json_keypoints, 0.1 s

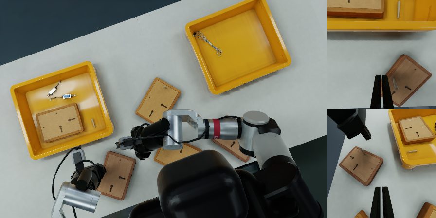R 220 143 85, -5 66 -75, 98 -13 -17, 0. L 190 325 77, 21 0 -98, -1 -100 0, 0. Camera 253 -4 1294, 5 -1 -100, -34 -94 -1
{"right": {"points": [225.6, 64.3, 175.3, 210.1, 144.7, 87.0, 229.7, 142.1, 83.5]}, "left": {"points": [165.3, 325.2, 193.9, 190.3, 315.3, 76.5, 190.5, 335.3, 76.6]}}

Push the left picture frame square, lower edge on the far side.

{"right": {"points": [215.0, 74.0, 163.0, 202.0, 150.5, 70.9, 222.0, 149.7, 69.6]}, "left": {"points": [91.9, 343.6, 187.3, 122.7, 333.8, 71.3, 122.7, 353.8, 71.4]}}
